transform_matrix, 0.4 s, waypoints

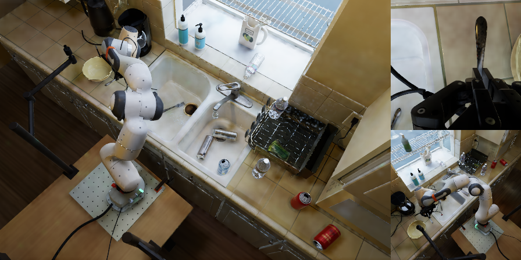R 377 452 86, -41 19 -89, 8 98 17, 9. Camera -113 -530 1410, 35 28 -89, 64 -77 1
matrix: -0.909 0.084 -0.408 0.377 0.007 0.983 0.186 0.452 0.417 0.166 -0.894 0.086; gripper: 0.009

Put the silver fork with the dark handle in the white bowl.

matrix: -0.790 0.406 -0.460 0.343 0.211 0.884 0.418 0.589 0.576 0.234 -0.783 0.128; gripper: 0.000
